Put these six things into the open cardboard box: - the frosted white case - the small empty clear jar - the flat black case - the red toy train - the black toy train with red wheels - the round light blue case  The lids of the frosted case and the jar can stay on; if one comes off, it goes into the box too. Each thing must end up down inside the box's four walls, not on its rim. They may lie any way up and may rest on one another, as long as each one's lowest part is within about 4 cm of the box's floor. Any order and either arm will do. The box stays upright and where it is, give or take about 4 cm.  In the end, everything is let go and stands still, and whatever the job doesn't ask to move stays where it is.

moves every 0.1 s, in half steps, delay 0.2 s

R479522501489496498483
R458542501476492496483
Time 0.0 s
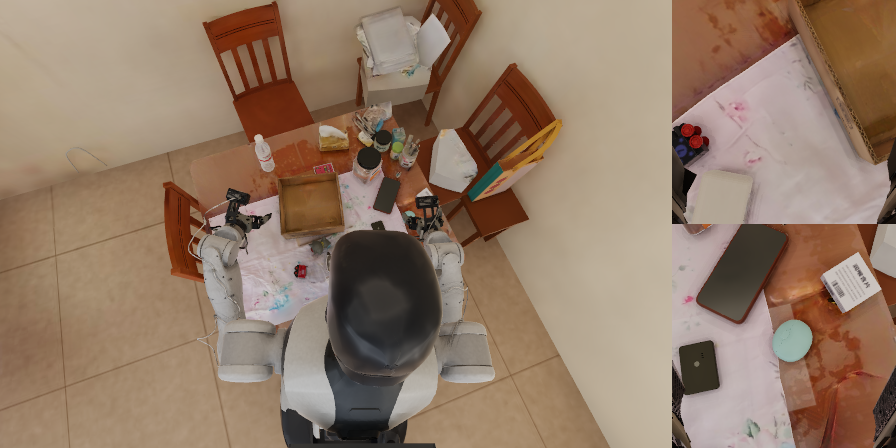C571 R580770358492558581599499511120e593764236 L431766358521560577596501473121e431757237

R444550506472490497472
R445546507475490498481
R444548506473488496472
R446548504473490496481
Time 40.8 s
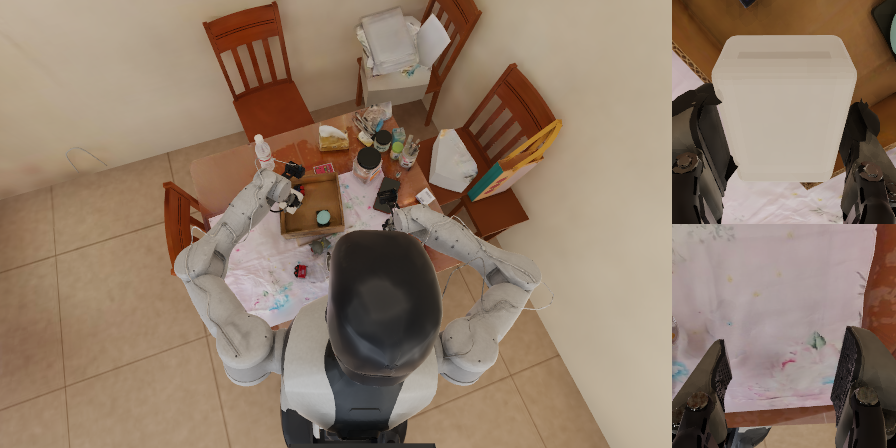C571 R557784348492596526596500529065e626718287 L464783373512597522587500451066e414716294

L565506537507502496490e545494533
L560510537506502498490
L561516534506502498490
L560526533505502497490
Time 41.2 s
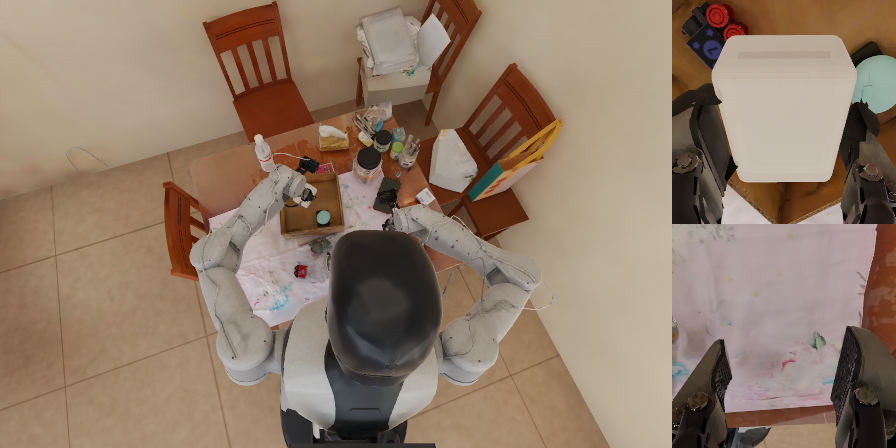C571 R557784348492596526596500529065e626718287 L476785379514596525586500450066e422716299

L553532530505502497490
L530520516
L520528509
L518536510
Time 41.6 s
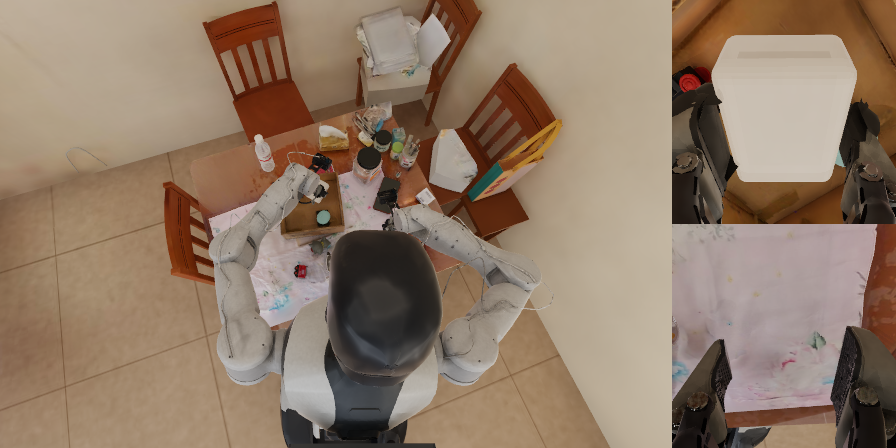C571 R557784348492596526596500529065e626718287 L487790386516594529586501449066e433718303

L520540506
L512526504
L506522501
L503520501
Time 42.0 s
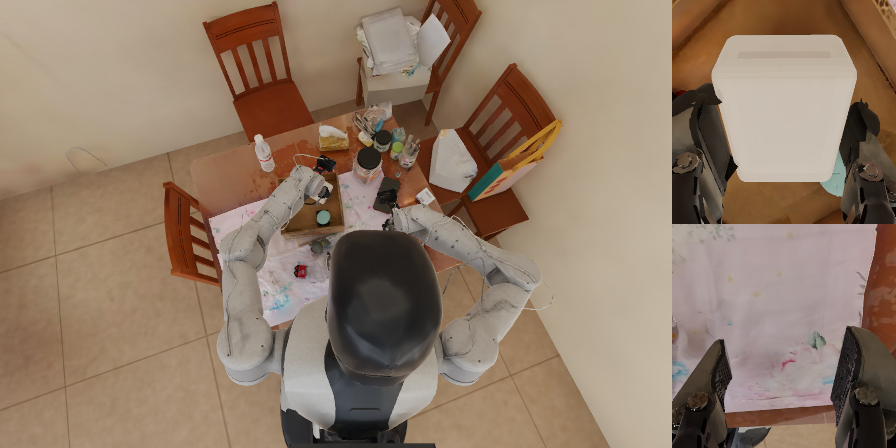C571 R557784348492596526596500529065e626718287 L490796387516594529586501449066e438720304

L502520499
L502516499
L502514499
L502514499
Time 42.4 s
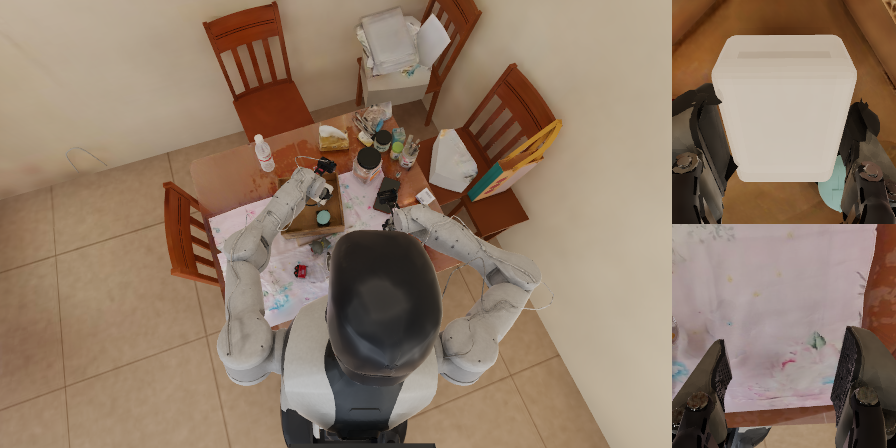C571 R557784348492596526596500529065e626718287 L491800388516594529586501449066e441721304

L502514499
L503512498
L502508499502500499514
L503504501502500499513
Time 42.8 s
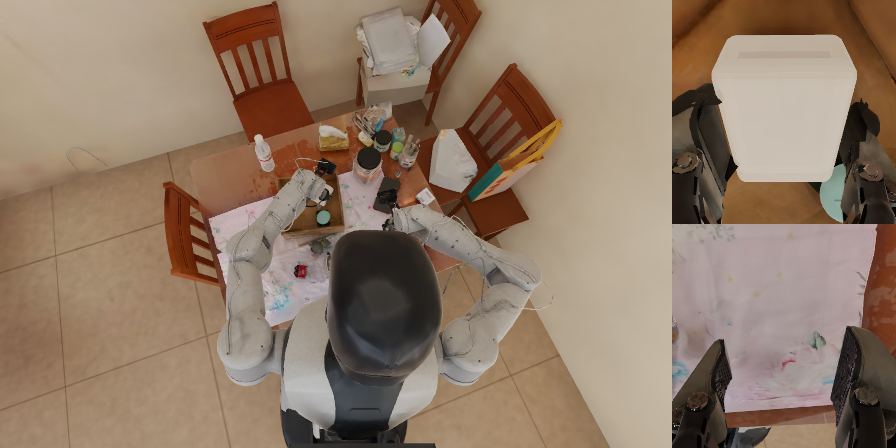C571 R557784348492596526596500529065e626718287 L490802388516594529586501449066e442722304

L502502499499500498511
hold
hold
hold
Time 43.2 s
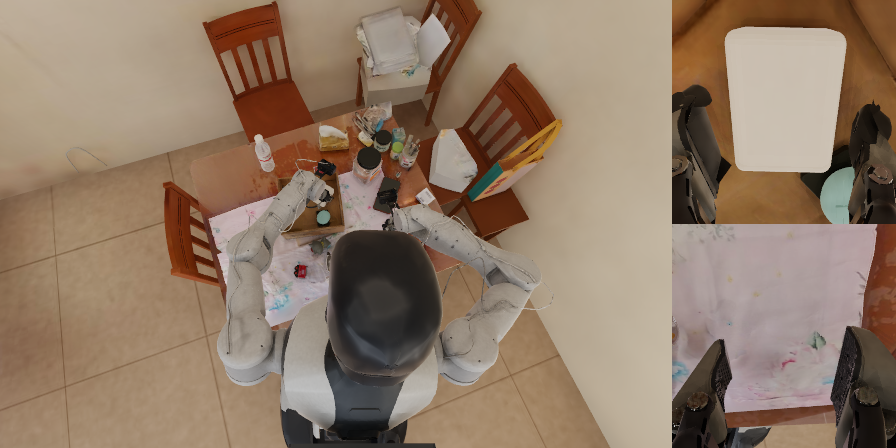C571 R557784348492596526596500529065e626718287 L490804388517594529586501449077e442722304

hold
hold
hold
hold
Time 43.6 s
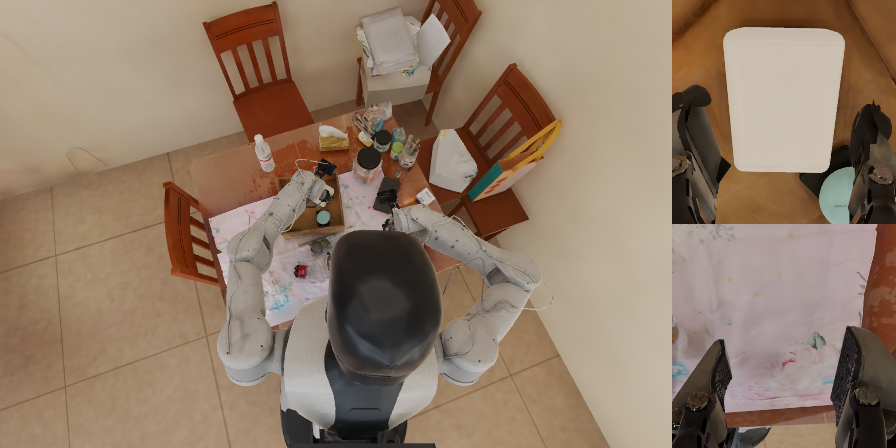C571 R557784348492596526596500529065e626718287 L491803388517594529586500449078e441722304

L499462496500502500500
L497426492500504500500
L491408468503516501500
L485410436499528503500
L482442426498530501500
L485464433500530500500
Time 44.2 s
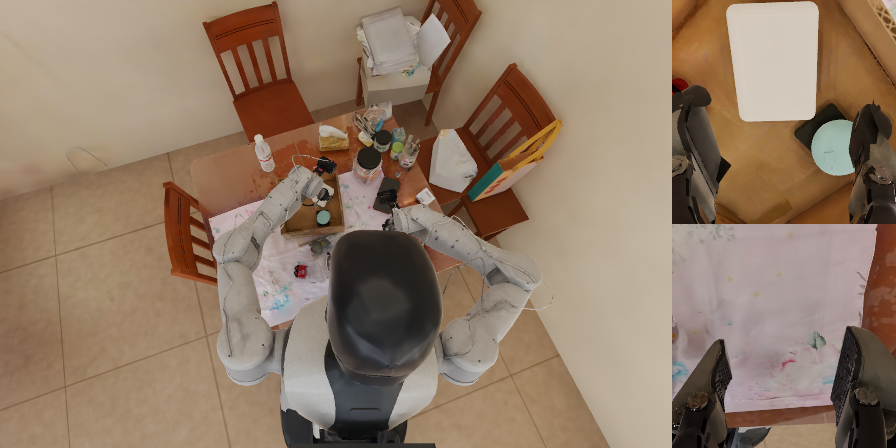C571 R557784348492596526596500529065e626718287 L489791382518595526582500442078e432719302

L483486430498528504500
L483494427498528504500
L483500427497528502496
L481502427497526502500
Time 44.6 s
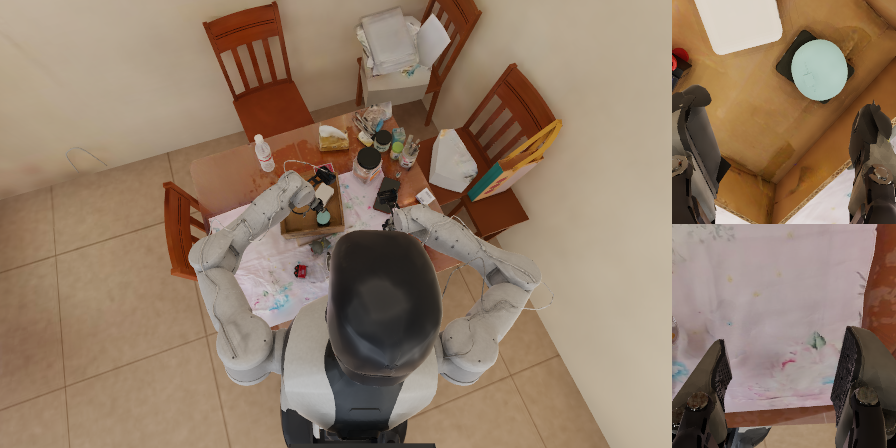C571 R557784348492596526596500529065e626718287 L486783368522595521568501427078e419716297

L481504427498526504495
L482508426498528504500
L482510426498528504500
L482512426498528504500
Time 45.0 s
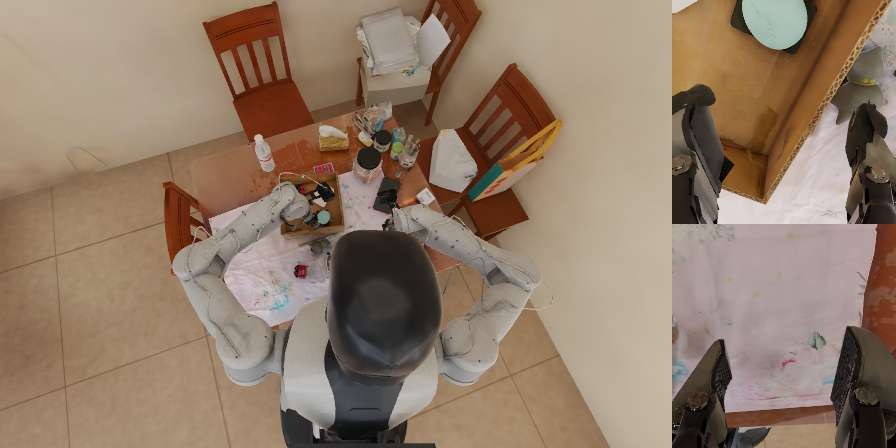C571 R557784348492596526596500529065e626718287 L483783353524596515552500415073e410714291

L482512426498528504500
L481512427498528504500
L481514427498526504500
L482516426498526504500
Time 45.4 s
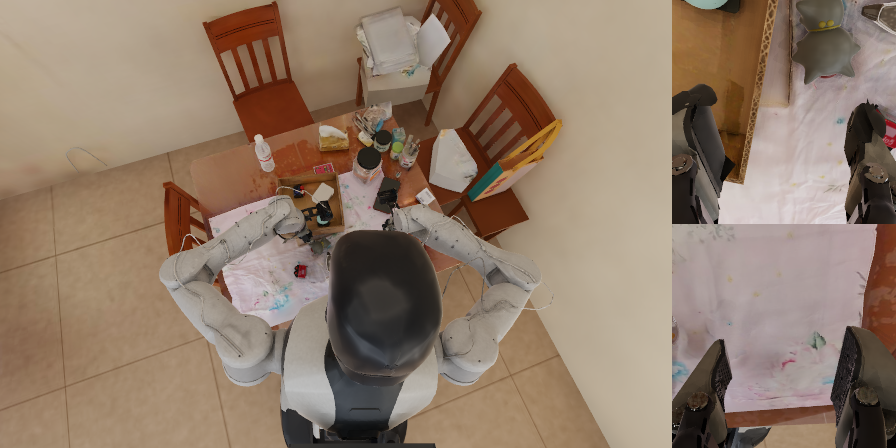C571 R557784348492596526596500529065e626718287 L479785337523597508531500405072e403713284

L483518427498528504500
L483518427498528504500
L483522427499526503500
L484524432499524503500
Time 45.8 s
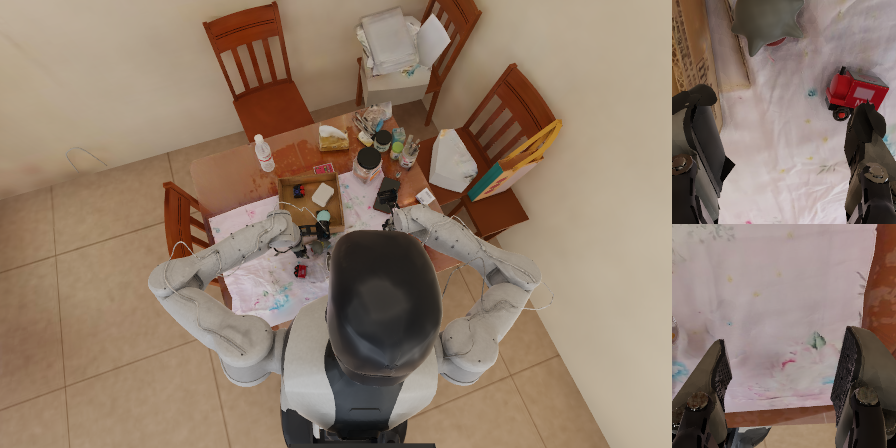C571 R557784348492596526596500529065e626718287 L476788325522598503515500401072e398711279

L490516452497514502500
L493518464498510501500
L494522468501512502500
L493524467498510501500
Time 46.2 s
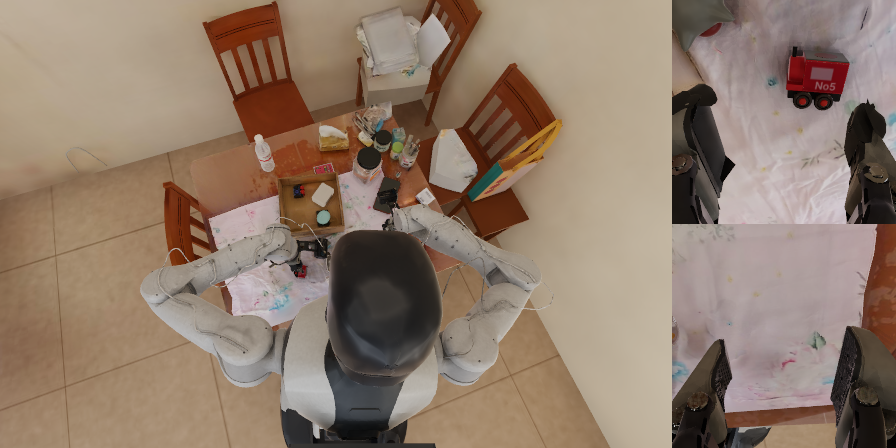C571 R557784348492596526596500529065e626718287 L473792314520598501500501400072e395711274

L494518473498508501500
L495512482498506501500
L500512486
L500514493
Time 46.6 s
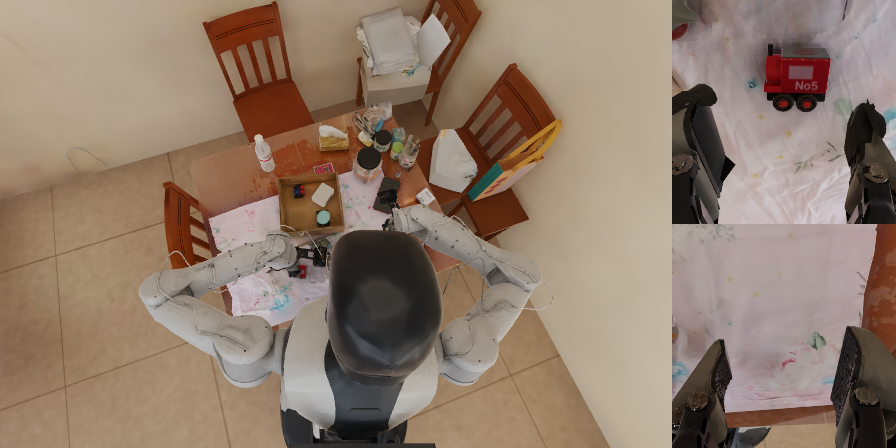C571 R557784348492596526596500529065e626718287 L472796310519598499495500400072e394711272

L498516494
L499516496
L498516494500502500500
L498514494
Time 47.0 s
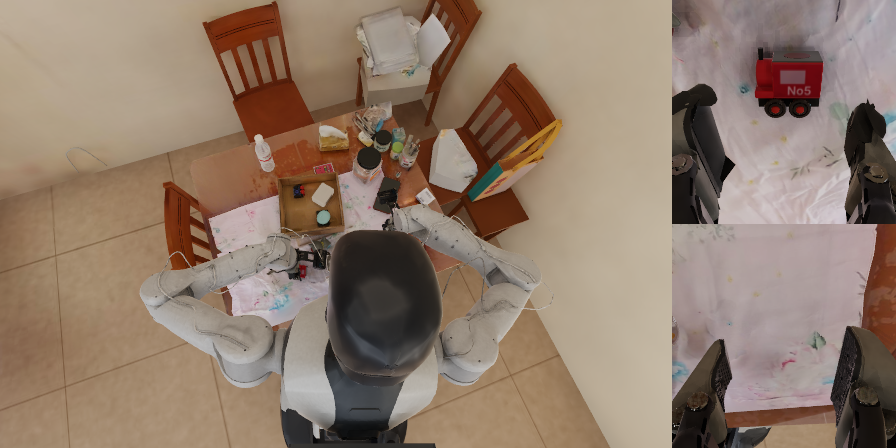C571 R557784348492596526596500529065e626718287 L471798308519598499493500400072e394712272

L499510496
L501506497
hold
hold
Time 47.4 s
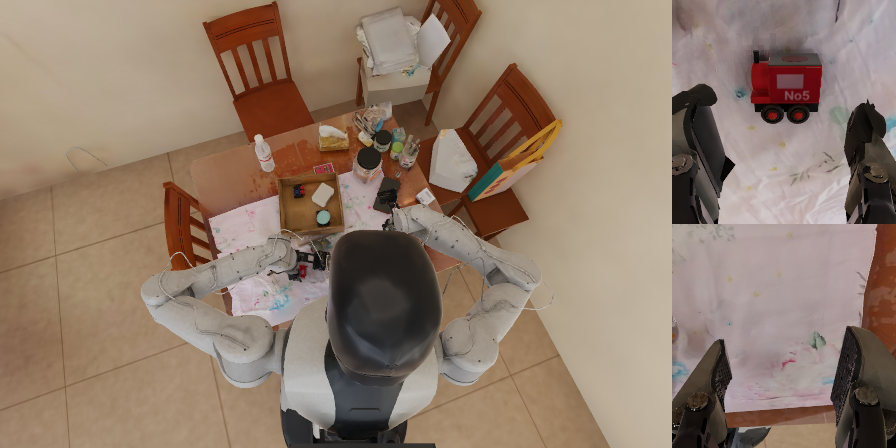C571 R557784348492596526596500529065e626718287 L471800308519598499493500400072e394713272

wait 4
L500516500
L498530501
L496532498
L497526499
L500520500
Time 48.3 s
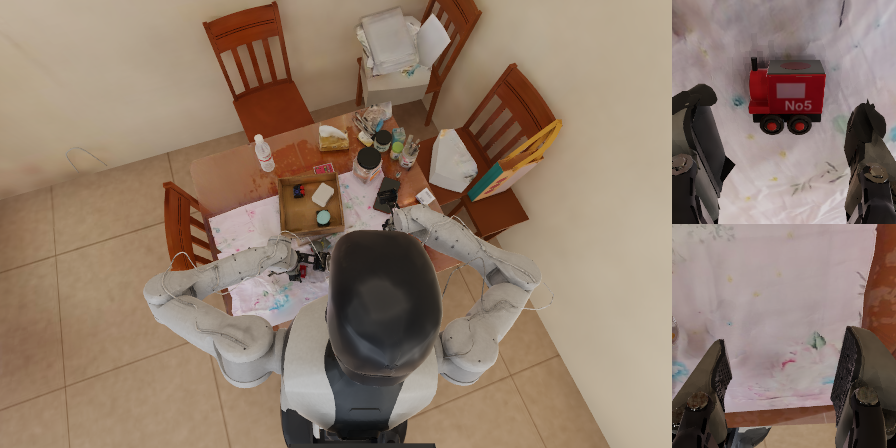C571 R557784348492596526596500529065e626718287 L471804308519598499492500400072e395714272

L500514500
L499512498
L497512499
L500512500
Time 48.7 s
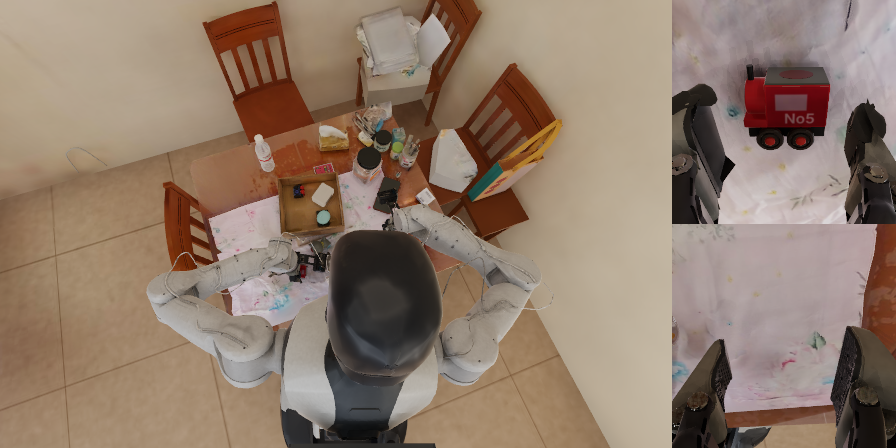C571 R557784348492596526596500529065e626718287 L471808308519598499492500400072e396715272

L500512500
L500510500
L500506500500500500460
L500504500500500500460
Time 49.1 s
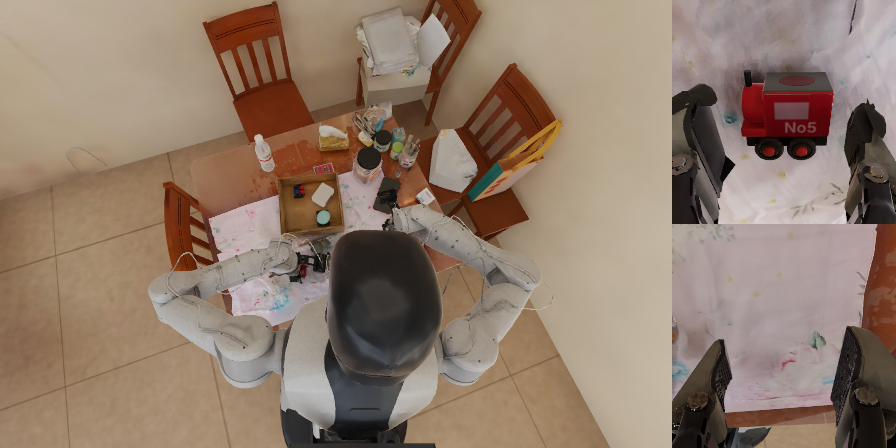C571 R557784348492596526596500529065e626718287 L471810308519598499492500400072e396716273

L500502500500500500460
L499502498498500501460
L497502499498500501460
L497502499500500500460
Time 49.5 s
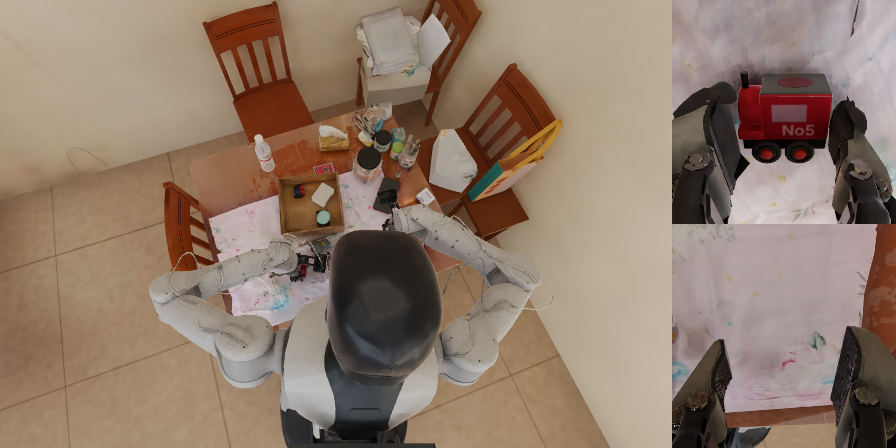C571 R557784348492596526596500529065e626718287 L471810308519598499492500400052e396717273

hold
L498466504
L498430511
L505408552503496501490
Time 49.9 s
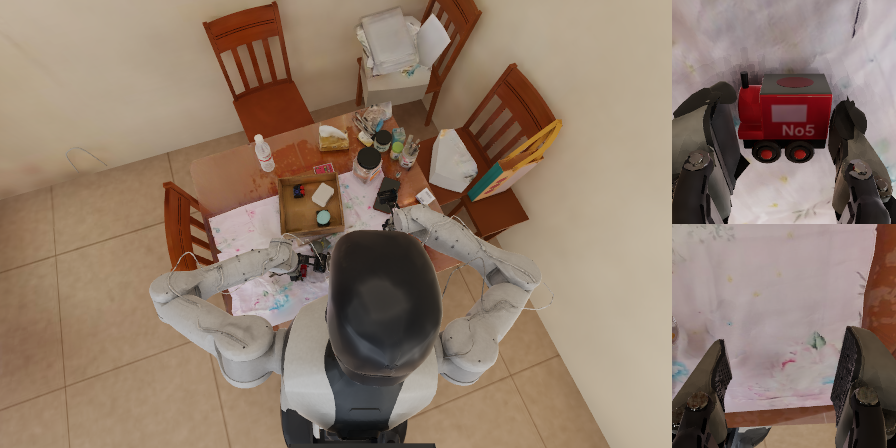C571 R557784348492596526596500529065e626718287 L471810308519598498492499400052e396716273

L506408579503494501490
L508428588504494499490
L505450580504494499490
L505464573
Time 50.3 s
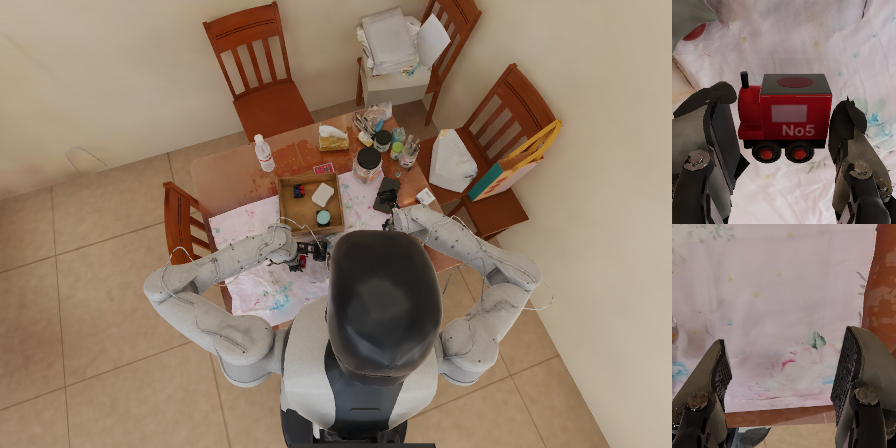C571 R557784348492596526596500529065e626718287 L472794316519598497495498400052e397712276

L506468575503496501490
L504470576503494501490
L504472576503492501490
L504476576503492501490
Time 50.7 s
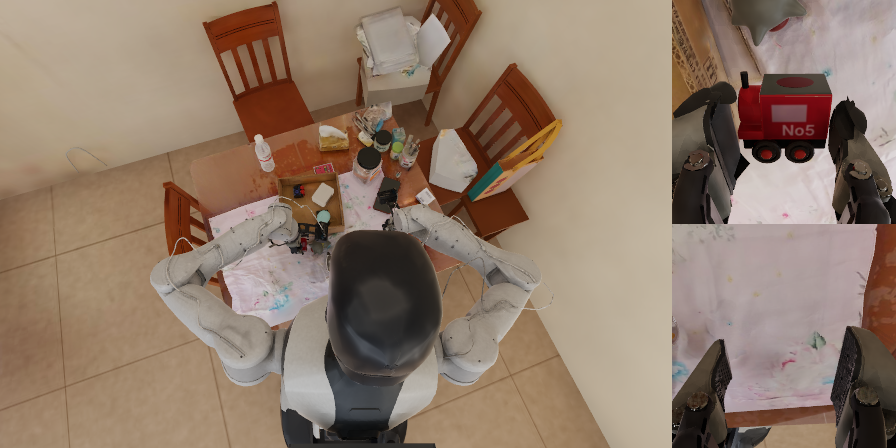C571 R557784348492596526596500529065e626718287 L473788331519598498499499400052e401710283

L506480575502494499490
L505486578502494499490
L504490579502494499490
L504502576500494500490
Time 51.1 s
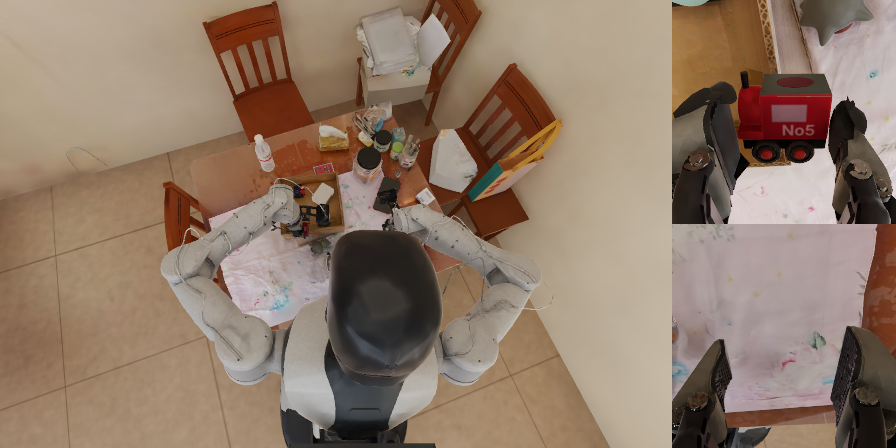C571 R557784348492596526596500529065e626718287 L474784347519598500504499400052e408710291

L505512573500494500490e547490539
L506530563500494500490e545498533
L498544556501494502490
L499556534
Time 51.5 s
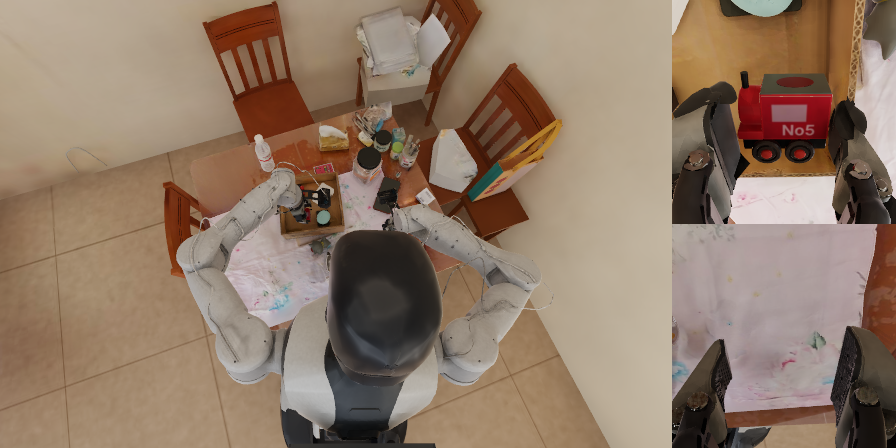C571 R557784348492596526596500529065e626718287 L475786359520598501507499400052e416710297

L499558517
L501544509
L501534504
L501530502
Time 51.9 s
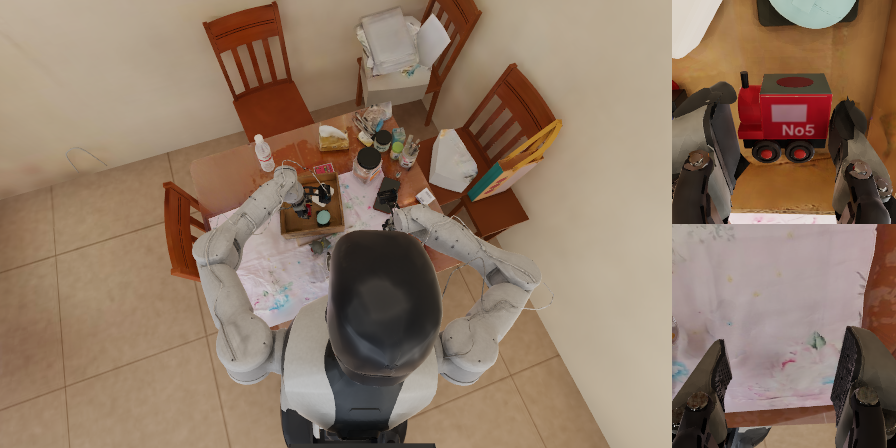C571 R557784348492596526596500529065e626718287 L475797367519598501509500400052e423714301

L499530498e508498505
L499524498e506492506
L495514503
L498510504
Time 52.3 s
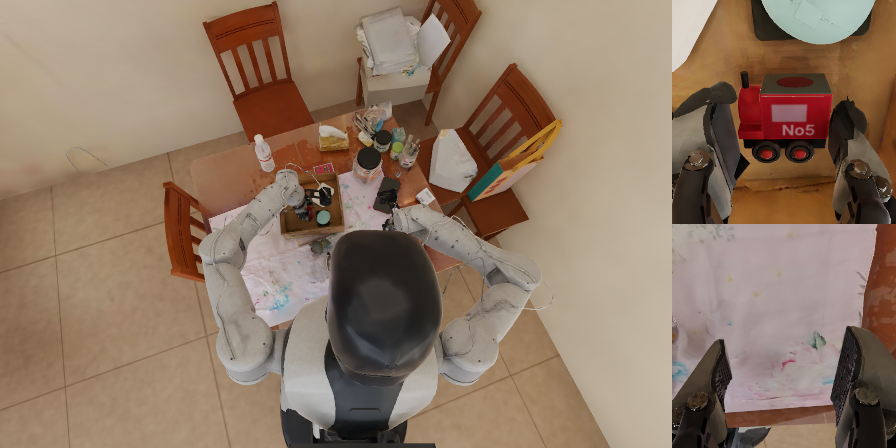C571 R557784348492596526596500529065e626718287 L476803366520598501509499400052e426715301

L501510504
L500512500
L500512500
L500510500e503488505
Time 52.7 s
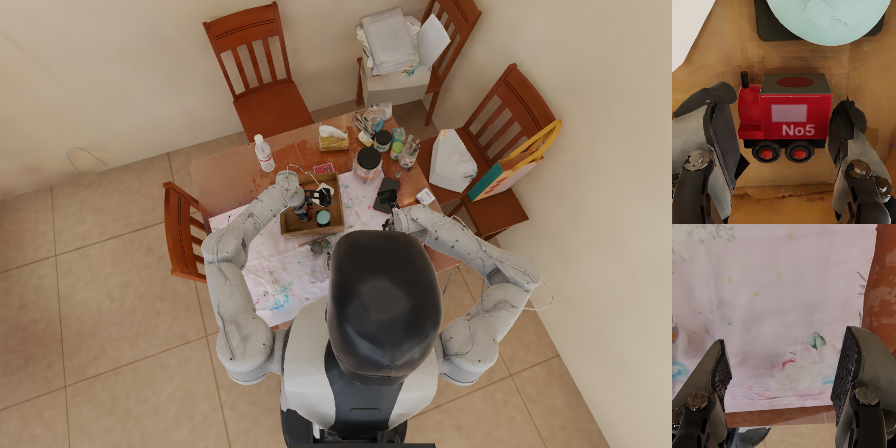C571 R557784348492596526596500529065e626718287 L475805367519598501509500400052e427715302

L500506500500500500514e502484506
L497500502501500502513
L498500501501498502511
L501496502
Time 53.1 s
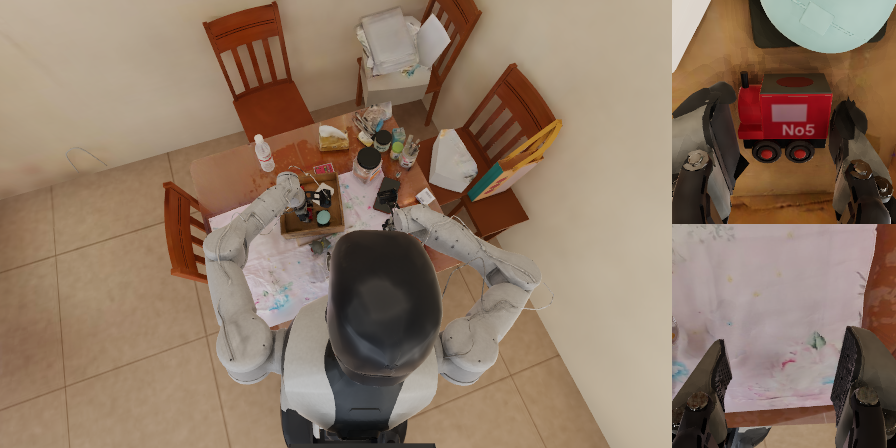C571 R557784348492596526596500529065e626718287 L476807367519598501509499400058e428714303

L501496502
L499496503
L499496503
L499496503
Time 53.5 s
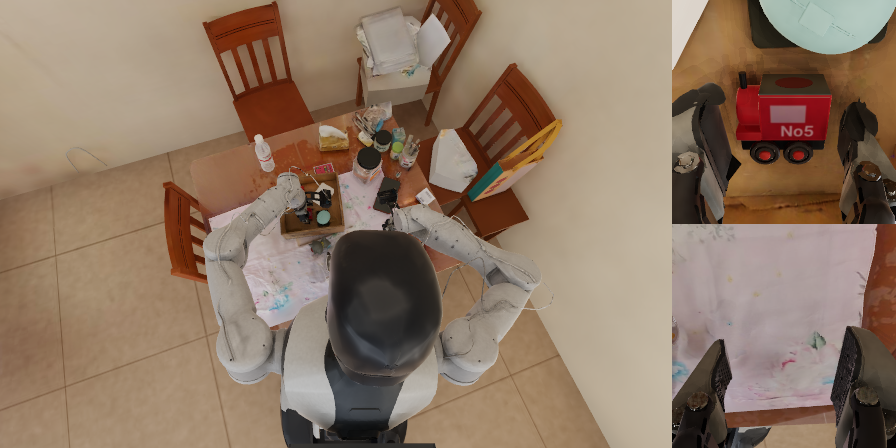C571 R557784348492596526596500529065e626718287 L476807367519598501510500400064e427714303

L499496503
L498498501
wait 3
L502462499
L501426497500502500500
L514402481503516501500
L526398459501526502500
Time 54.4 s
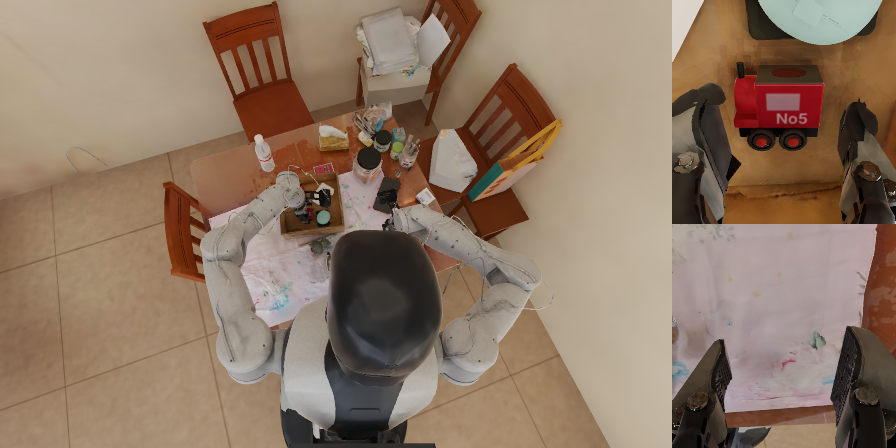C571 R557784348492596526596500529065e626718287 L475803366519598501510499401064e425712302

L535428444501532502500
L532460443502532503500
L531488434501534504519
L531494434501534504519
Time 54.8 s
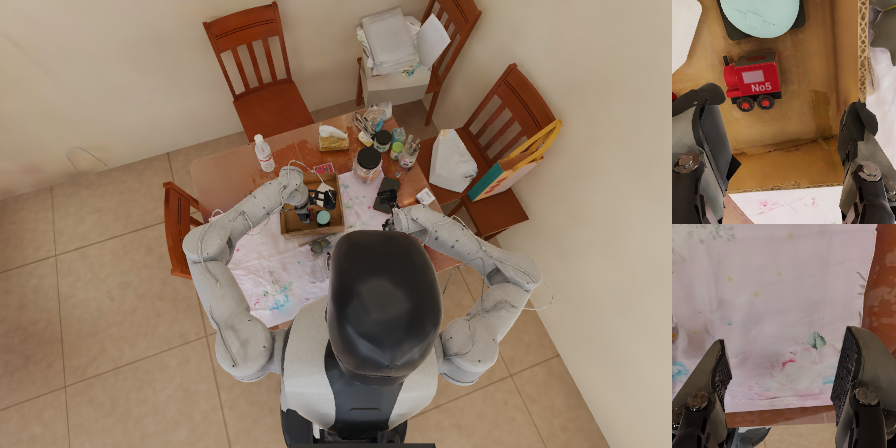C571 R557784348492596526596500529065e626718287 L480786358517599499493500400064e419704301

L530504433501534504531
L531508434501534504521
L533516433501534504531e505494504
L533520433501534504521e509494506
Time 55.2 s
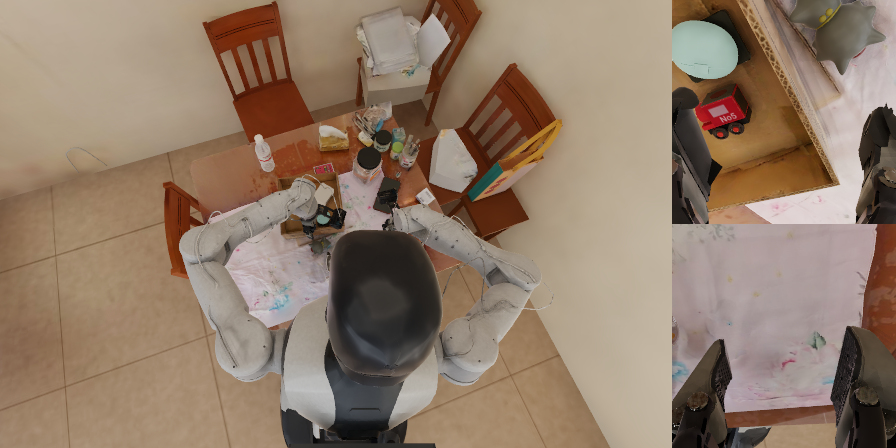C571 R557784348492596526596500529065e626718287 L486785345513599496470500405094e418703301

L531520434502534503513
L531520434501534502500
L532524429499534503500
L533524430501532504500e523496514
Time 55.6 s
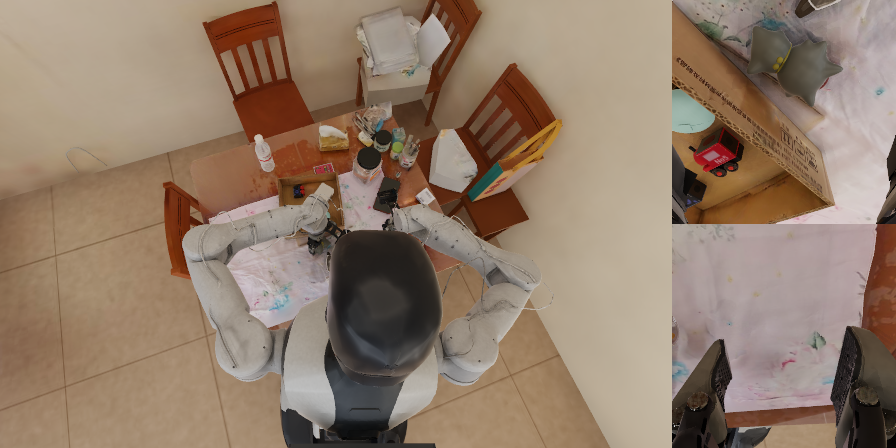C571 R557784348492596526596500529065e626718287 L493790331509599495446501416120e420703302

L533524430501534504500e528490517
L528520436502534503500
L529522435501534502500
L529522435501530502500
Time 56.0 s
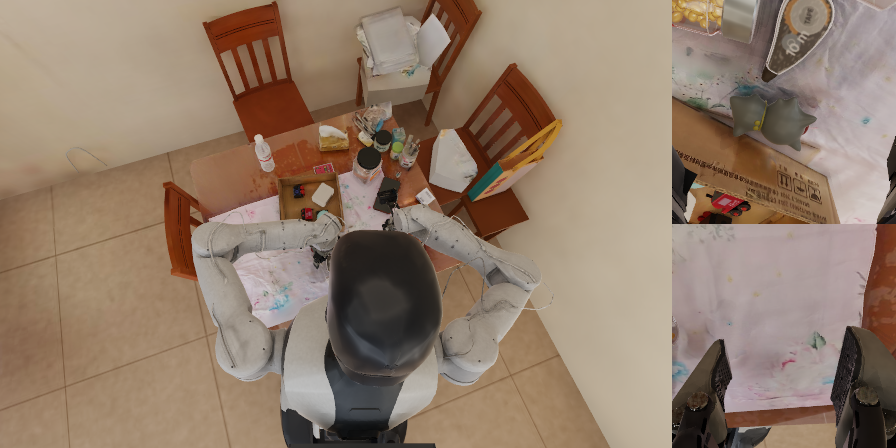C571 R557784348492596526596500529065e626718287 L499794319505600495430500429120e424704304

L520516454499520503500e531480518
L516512463501516502500e535468520
L512510475504518502500
L514510467501518502500
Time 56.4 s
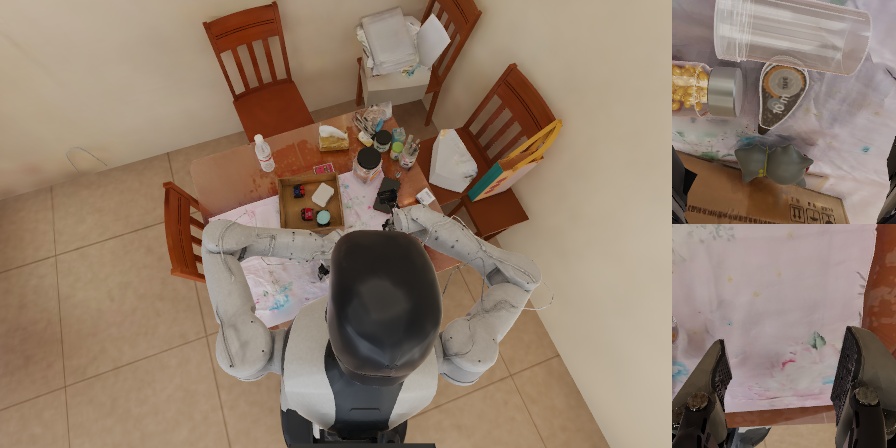C571 R557784348492596526596500529065e626718287 L504797309504600495419500442120e429704306

L512510471501514502500e530480514
L506508480500508500500e529468515
L503504491501508502500
L503504491501508502500
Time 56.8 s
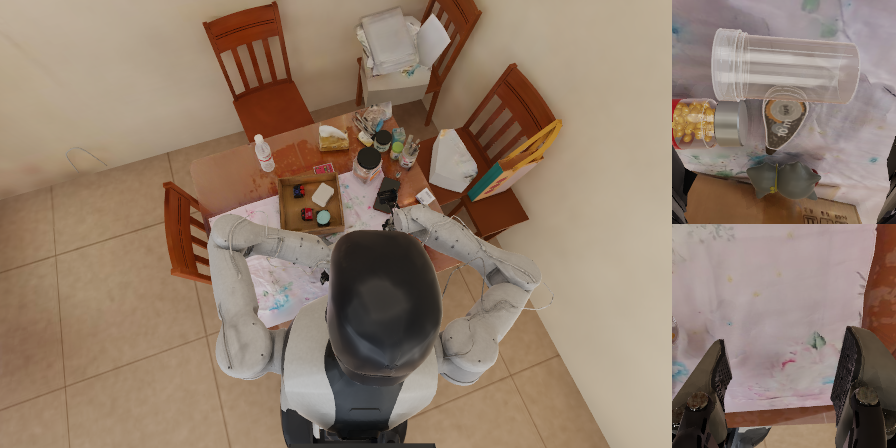C571 R557784348492596526596500529065e626718287 L506799303503600496413500450120e434701309

L506504487501508502500
L505504485500508500500e528474510
L506504484500508500500e531468511
L503502493502508503500
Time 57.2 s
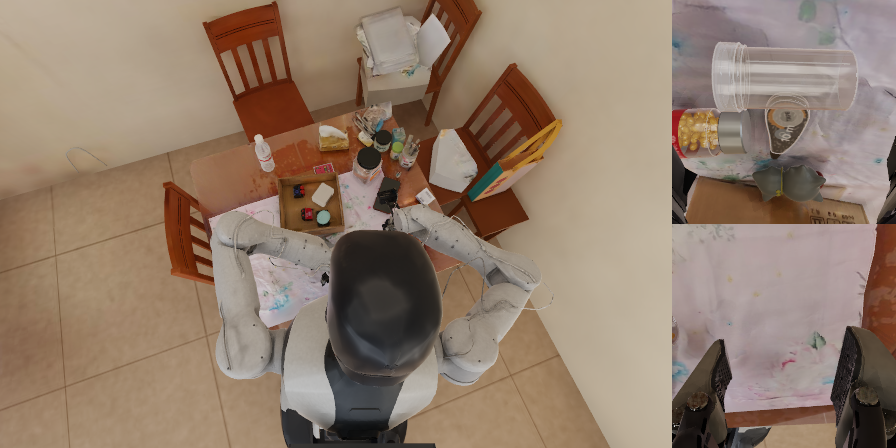C571 R557784348492596526596500529065e626718287 L508800300503600496411500455120e438698310

L505504492
L501504494
Le508488502
Le508488502
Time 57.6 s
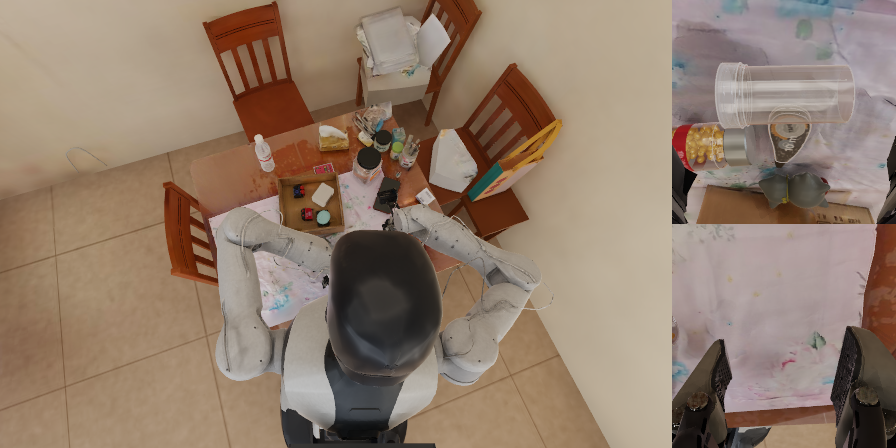C571 R557784348492596526596500529065e626718287 L508800299501600497409500458120e442694312

hold
hold
hold
hold
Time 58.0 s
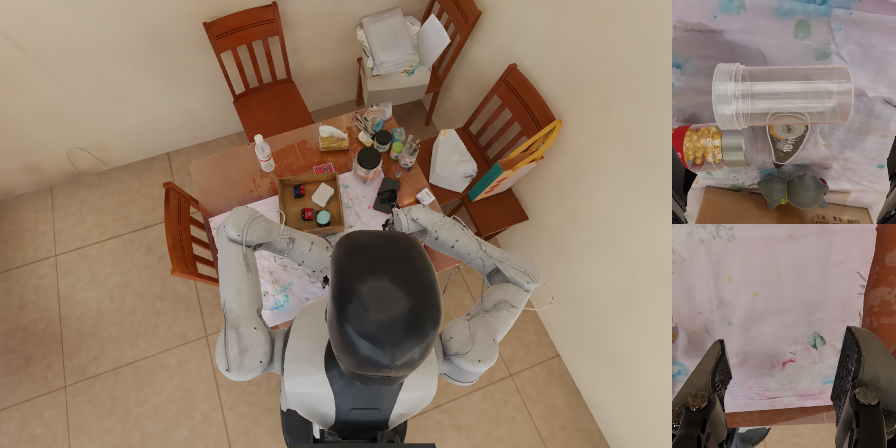C571 R557784348492596526596500529065e626718287 L508801299501600497409499458120e443694312

hold
L499518503500502500500
L499534506
L495538503500504500500
L496532501e517502503
L496518498e519488504
L496514505
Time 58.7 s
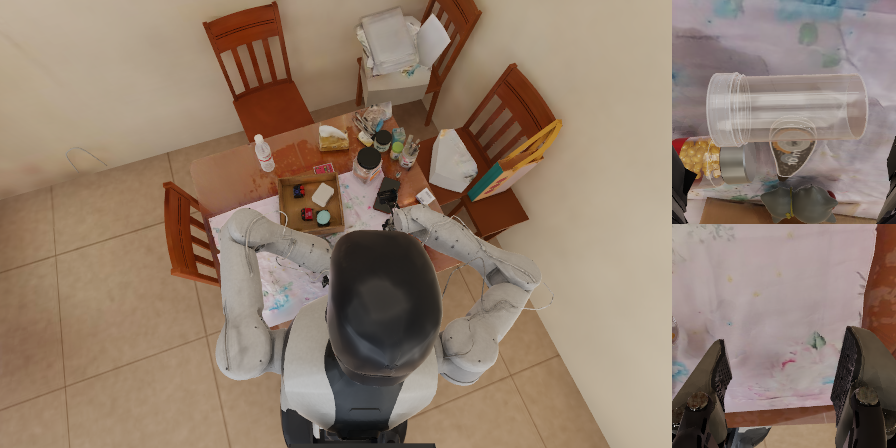C571 R557784348492596526596500529065e626718287 L508806300502600497409500460120e444696312

L498516504
L500516500
L501516497e516498502
L499514498e517494503
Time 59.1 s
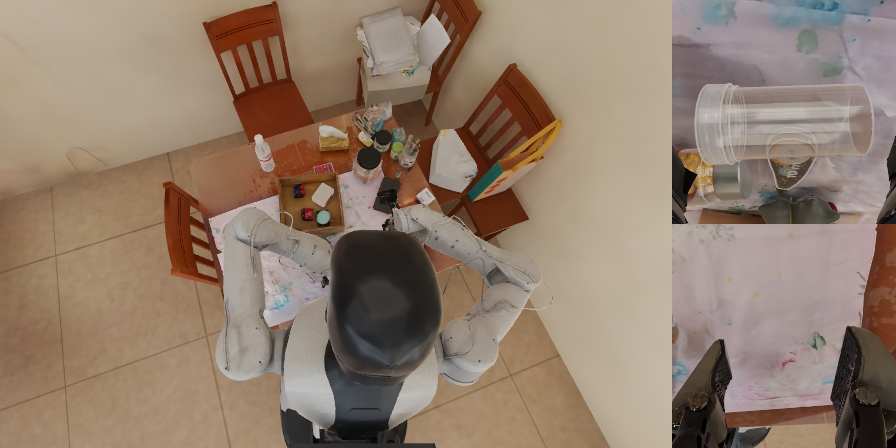C571 R557784348492596526596500529065e626718287 L508809300501600497408500460120e446696312

L497512502
L499510503
L500508500500500500460
L499506498500500500460
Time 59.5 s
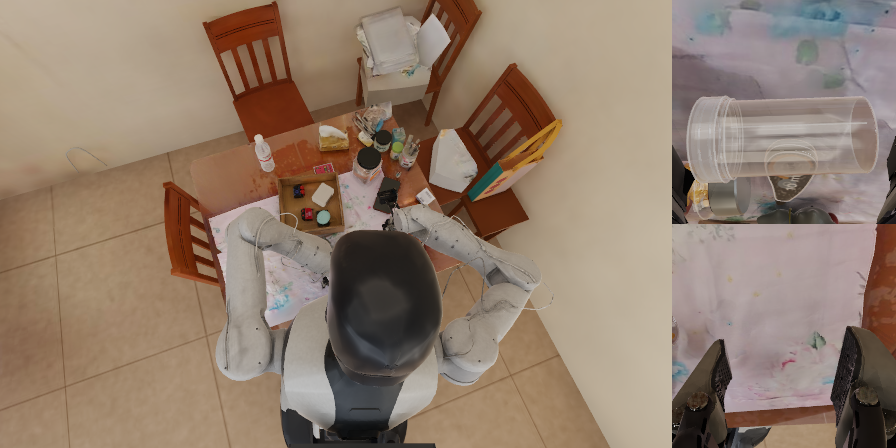C571 R557784348492596526596500529065e626718287 L508812300501600497408500460120e449696312

L499504498500500500460
L499504498500500500460e507494500
L499502498500500500460e507494500
L499502498500500500460
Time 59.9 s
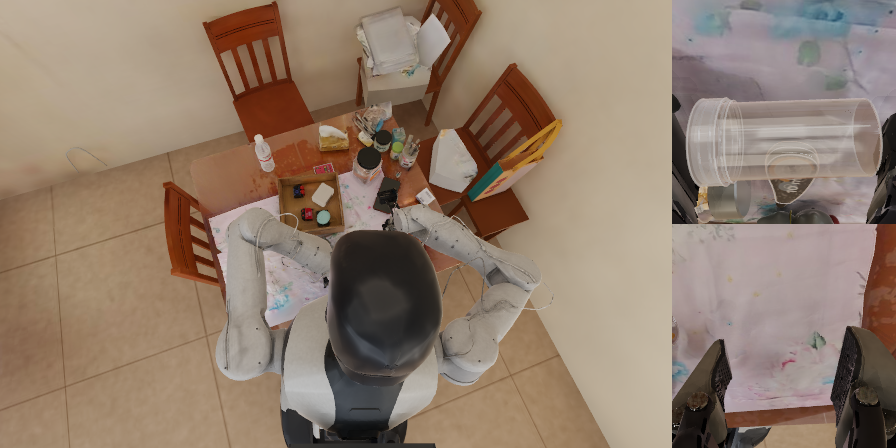C571 R557784348492596526596500529065e626718287 L508812300501600497408500460106e449696312

hold
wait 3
L503498493
L506494487
L503458491
